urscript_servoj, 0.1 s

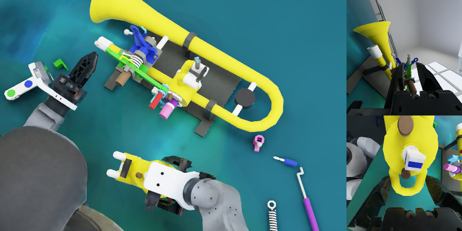R joints -11 -70 20 -45 21 27 46, 174 -73 97, 12 69 -71, 98 5 21, 67. L joints -2 14 4 -11 -91 12 -11, 339 148 150, 95 -22 21, -24 -16 96, 25. Camera 6 -175 949, 33 14 -93, 40 -92 0
servoj([-0.1864, -1.2220, 0.3414, -0.7807, 0.3682, 0.4708, 0.8102]) # right
rq_move(48) # right
servoj([-0.0393, 0.2372, 0.0768, -0.1954, -1.5880, 0.2098, -0.1994]) # left
rq_move(178) # left

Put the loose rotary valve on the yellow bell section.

servoj([-0.4290, -1.0916, 0.5180, -0.7507, 0.3535, 0.6036, 0.8832]) # right
rq_move(107) # right
rq_move(179) # left
